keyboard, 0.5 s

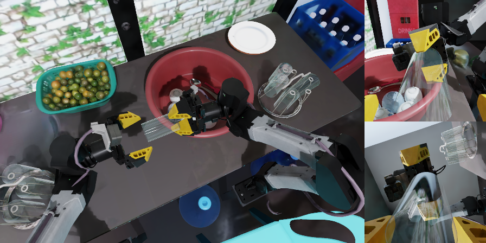R -25 534 238, -96 2 -29, 10 96 -26, 54. L -113 524 196, 91 1 42, 42 -1 -91, 94. Camera 808, 0 91 41, 100 0 0

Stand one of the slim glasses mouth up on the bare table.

R> a13 f6 s6 l1 x11
